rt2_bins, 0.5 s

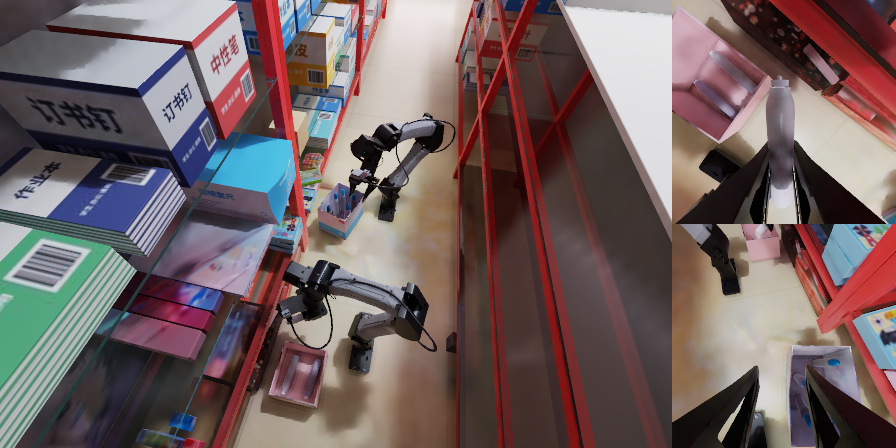R 120 -124 247, 19 64 -74, 97 -25 3, 50. L 196 327 156, 23 20 -95, 64 -77 -1, 23. Camera 20 654 1130, 14 -58 -80, -97 -23 0

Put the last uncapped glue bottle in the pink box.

0 136 101 127 112 140 76 112 125 176 116 119 141 199 207
